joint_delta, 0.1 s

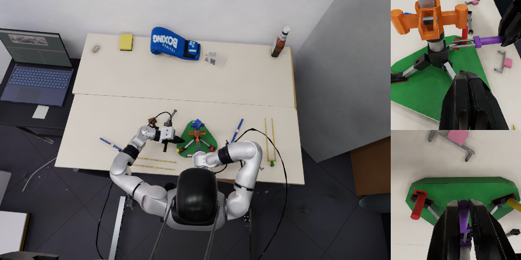R joints -120 -35 107 -36 -2 14 58, 206 -5 85, 25 2 -97, -14 99 -1, 10. L joints -51 65 -55 10 -54 -4 -65, 274 77 107, -2 -91 -42, -100 2 1, 0. Camera -13 14 1079, 33 1 -94, 6 -100 1

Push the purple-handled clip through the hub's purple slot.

R502501500500495505496490 L492494504519502495488500
